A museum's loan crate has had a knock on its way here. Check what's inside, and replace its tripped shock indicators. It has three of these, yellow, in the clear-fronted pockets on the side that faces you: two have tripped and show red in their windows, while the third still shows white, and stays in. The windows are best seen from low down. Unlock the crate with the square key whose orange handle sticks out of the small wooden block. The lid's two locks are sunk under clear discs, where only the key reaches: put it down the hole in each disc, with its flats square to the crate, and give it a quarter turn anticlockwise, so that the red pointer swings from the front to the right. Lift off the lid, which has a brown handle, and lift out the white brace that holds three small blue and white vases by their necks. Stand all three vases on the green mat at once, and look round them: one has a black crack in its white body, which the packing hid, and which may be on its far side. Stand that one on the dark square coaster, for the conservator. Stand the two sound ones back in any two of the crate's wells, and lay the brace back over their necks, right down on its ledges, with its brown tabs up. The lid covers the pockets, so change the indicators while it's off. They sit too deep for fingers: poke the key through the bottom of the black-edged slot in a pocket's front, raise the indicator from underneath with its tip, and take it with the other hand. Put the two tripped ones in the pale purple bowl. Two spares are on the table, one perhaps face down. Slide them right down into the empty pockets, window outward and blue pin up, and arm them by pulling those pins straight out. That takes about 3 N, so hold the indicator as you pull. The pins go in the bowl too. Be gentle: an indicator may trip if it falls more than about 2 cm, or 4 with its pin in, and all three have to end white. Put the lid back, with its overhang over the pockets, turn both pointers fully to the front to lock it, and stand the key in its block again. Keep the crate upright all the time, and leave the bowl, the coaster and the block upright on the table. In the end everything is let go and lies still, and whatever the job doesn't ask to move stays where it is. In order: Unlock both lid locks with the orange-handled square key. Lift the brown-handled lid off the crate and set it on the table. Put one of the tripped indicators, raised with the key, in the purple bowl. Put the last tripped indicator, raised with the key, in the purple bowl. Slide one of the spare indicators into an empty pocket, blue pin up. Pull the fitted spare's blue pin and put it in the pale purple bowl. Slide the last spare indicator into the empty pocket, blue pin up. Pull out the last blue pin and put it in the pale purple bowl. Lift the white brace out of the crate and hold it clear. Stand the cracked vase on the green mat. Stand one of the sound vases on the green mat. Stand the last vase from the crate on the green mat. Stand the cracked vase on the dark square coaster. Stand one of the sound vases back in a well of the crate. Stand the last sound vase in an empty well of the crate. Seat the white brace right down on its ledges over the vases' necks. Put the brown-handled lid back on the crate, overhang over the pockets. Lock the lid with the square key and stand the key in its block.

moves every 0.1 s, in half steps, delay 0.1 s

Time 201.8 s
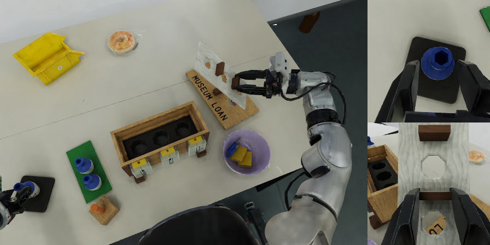C565 R528629340403520514514500599031e567612284 L395661273491578563599500514038e429619212

L524454498503512499500
L547460500503524497500
L584472509503542499500
L609480521504554499500
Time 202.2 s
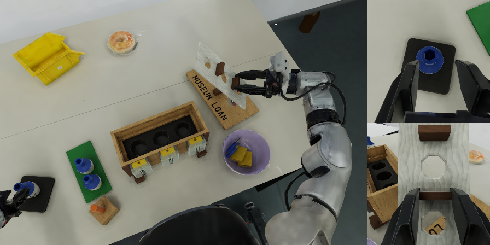C565 R528629340403520514514500599031e567612284 L401655272499578562600500503038e429615210

L632488529504562499500
L640494530504562499500
L632502525503552499500
L620506521501542498500
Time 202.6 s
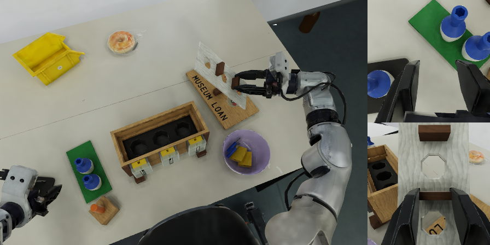C565 R528629340403520514514500599031e567612284 L420654276518578560596500471038e429615208

L586504516501528498500
L557506508501518498500
L526506503499508497500
L514502503
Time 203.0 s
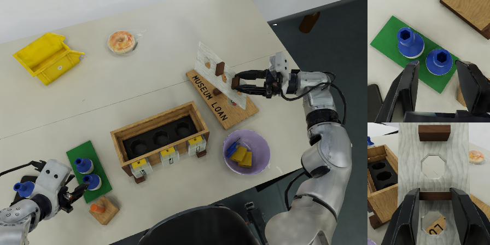C565 R528629340403520514514500599031e567612284 L435655279529578556589501454038e429616210

L506498502
hold
L501498503
L501498504
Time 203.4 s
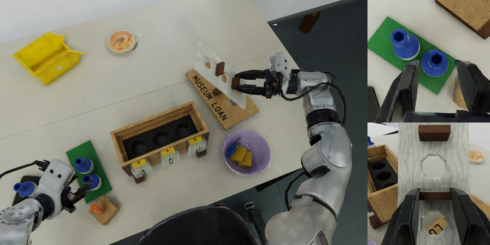C565 R528629340403520514514500599031e567612284 L435655279529578556588500453038e429616210

L499498504
hold
hold
hold
hold
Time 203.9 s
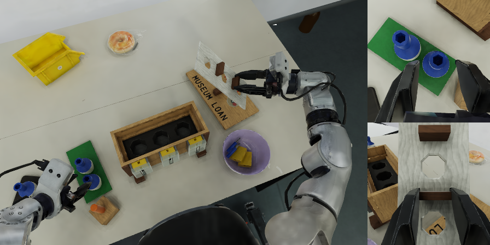C565 R528629340403520514514500599031e567612284 L435655279530577556589500454038e429617210

L502504501
L501510503
L502518505
L504526508497500501500
L501528509
L502528507
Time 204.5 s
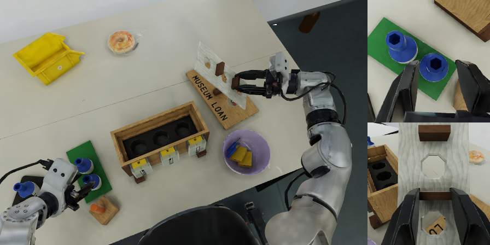C565 R528629340403520514514500599031e567612284 L437658280531577556588498453038e429618211

L499522504
L499514504
L497506501
hold
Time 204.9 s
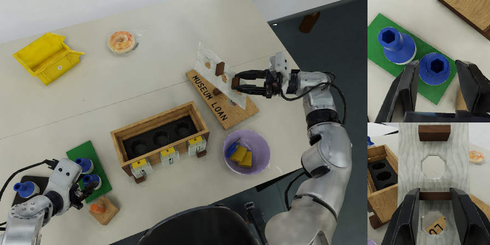C565 R528629340403520514514500599031e567612284 L437661281531578555589498454038e429620212

L497500501499502502495
L497500501499502502495
L498500499499500502490
L498500499500500500490
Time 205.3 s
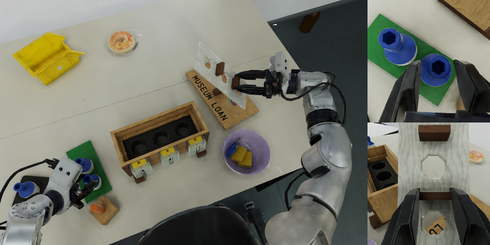C565 R528629340403521514514500599031e567612284 L437662281531578555588498453030e429620212

L498498499500500500490
L498500499500500500490
L498500499500500500490
L498500499500500500490
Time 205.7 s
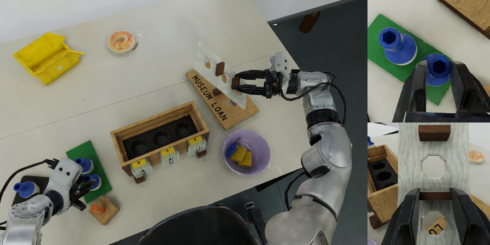C565 R528629340403521514514500599031e567612284 L437661281531578555588498453021e429620212

L500500500500500500495
L500500500500500500495
L500496500500500500495
L500492500500500500505
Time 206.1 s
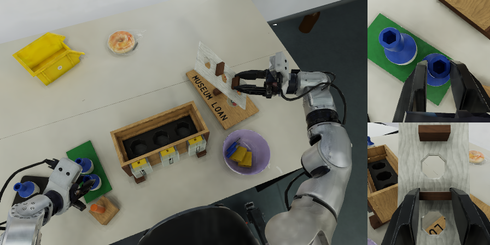C565 R528629340403521514514500599031e567612284 L437661281531578555588498453021e429620212

L500476500
L502460501
L506446502
L506442502
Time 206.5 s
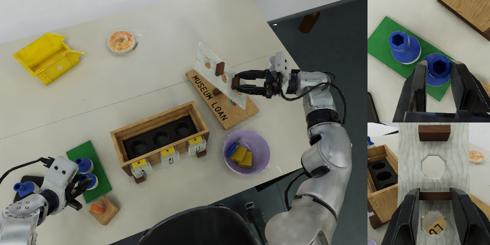C565 R528629340403521514514500599031e567612284 L436656281529578555589500454021e429617213

L506454500
L504468499
L505484498
L504490499
